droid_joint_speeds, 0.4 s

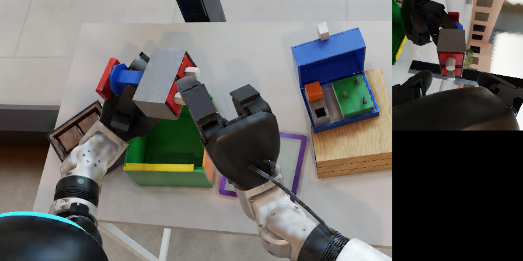R joints -34 -42 60 -15 -33 28 -66, 315 -19 246, 70 69 -17, 4 19 98, 64, tips -23 47 131, -26 119 125, -51 43 53. L joints -43 -1 37 52 -22 22 -54, 359 78 214, -6 -42 91, 97 -22 -4, 19, tips 19 69 125, 15 90 124, 47 33 51. Camera 1 -199 854, 40 25 -88, 12 -97 -23

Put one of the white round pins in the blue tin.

[0.01, 0.00, 0.00, 0.00, 0.00, 0.00, 0.00, 0.29, 0.000, 0.000, 0.000, 0.000, 0.000, 0.000, 0.000, 0.000, 0.000, -0.01, 0.01, -0.01, 0.03, -0.02, -0.03, -0.02, 1.00, 0.000, 0.000, 0.000, 0.000, 0.000, 0.000, 0.000, 0.000, 0.000]
